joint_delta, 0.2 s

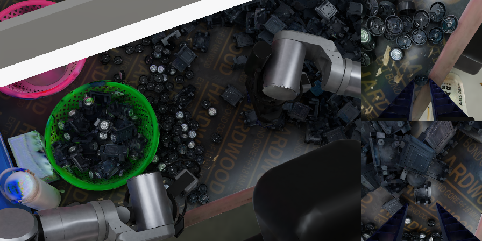R joints -46 -45 46 -99 -57 87 58, 352 -166 56, 1 0 -100, -99 10 -1, 54. L joints -69 55 -99 -124 -132 -60 -123, 217 134 18, 4 -11 -99, -92 -39 0, 29. Camera 100 142 1211, 25 -11 -96, -41 -91 0

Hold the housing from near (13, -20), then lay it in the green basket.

R509514513531516475485501 L501504500499499501502476
